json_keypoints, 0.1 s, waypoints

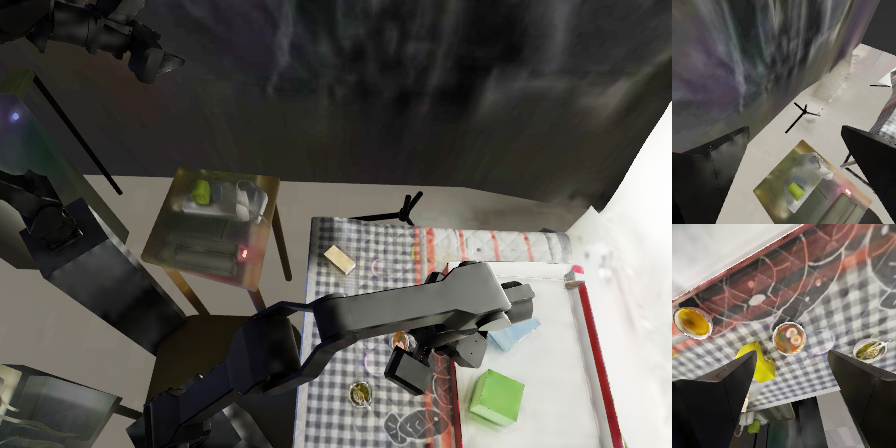R 378 -388 71, -8 22 -97, -93 -37 -1, 66. L 350 243 290, 78 -1 -63, -2 -100 -1, 86. Camera 147 -468 790, 34 39 -86, 76 -65 0
{"right": {"points": [387.9, -414.5, 187.3, 418.3, -372.4, 70.9, 338.5, -404.2, 70.2]}, "left": {"points": [256.3, 243.9, 365.4, 348.4, 189.6, 289.4, 351.0, 295.5, 290.7]}}

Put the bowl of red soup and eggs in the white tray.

{"right": {"points": [387.4, -413.9, 182.4, 418.3, -372.0, 66.0, 338.5, -404.4, 65.1]}}
